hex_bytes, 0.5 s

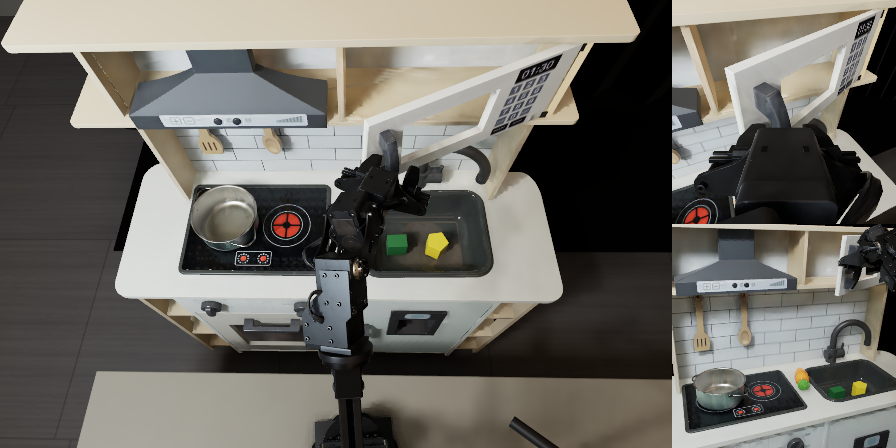R 48 412 278, 37 36 86, 92 -1 -39, 32. Camera 736, -3 89 46, 100 4 0

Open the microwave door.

7E787279380581F814FFF
